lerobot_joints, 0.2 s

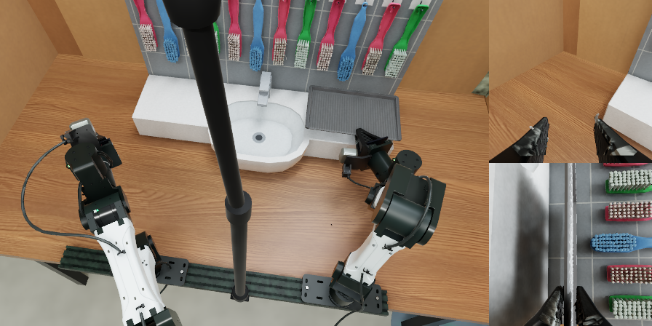R joints -20 101 29 66 -48 -92, 407 -273 166, 89 46 -6, 7 -1 100, 7. L joints 34 28 34 -21 0 0, 215 396 284, 80 55 -26, 57 -82 0, 40. Camera -210 -34 981, 51 7 -86, 13 -99 0
{"right_j1.pos": -20.1, "right_j2.pos": 100.6, "right_j3.pos": 28.9, "right_j4.pos": 65.9, "right_j5.pos": -47.9, "right_j6.pos": -91.7, "right_grip.pos": 7, "left_j1.pos": 34.3, "left_j2.pos": 28.5, "left_j3.pos": 34.2, "left_j4.pos": -20.5, "left_j5.pos": -0.5, "left_j6.pos": -0.3, "left_grip.pos": 41}

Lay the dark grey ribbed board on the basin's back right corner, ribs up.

{"right_j1.pos": -19.2, "right_j2.pos": 105.3, "right_j3.pos": 30.4, "right_j4.pos": 65.9, "right_j5.pos": -48.0, "right_j6.pos": -92.8, "right_grip.pos": 0, "left_j1.pos": 34.3, "left_j2.pos": 28.5, "left_j3.pos": 34.2, "left_j4.pos": -20.5, "left_j5.pos": -0.5, "left_j6.pos": -0.3, "left_grip.pos": 41}
